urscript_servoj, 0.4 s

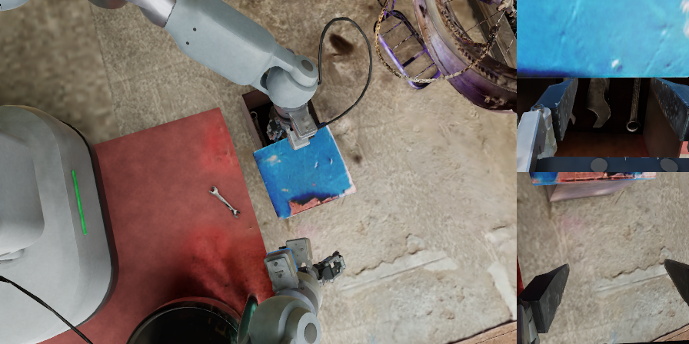R joints 36 33 -102 94 31 -18 -23, 544 -276 283, 40 20 -89, 92 -3 40, 81. L joints -3 -80 66 -44 -17 38 53, 577 38 147, 3 -8 -100, -99 -13 -1, 61. Camera 429 -201 1110, 5 17 -98, 96 -27 0
servoj([0.6210, 0.5773, -1.7772, 1.6412, 0.5354, -0.3067, -0.3930]) # right
rq_move(52) # right
servoj([-0.0535, -1.3909, 1.1461, -0.7658, -0.2943, 0.6549, 0.9332]) # left
rq_move(100) # left

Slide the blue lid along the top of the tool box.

servoj([-0.0387, -1.3528, 1.1344, -0.7871, -0.2988, 0.5985, 0.9073]) # left
rq_move(102) # left
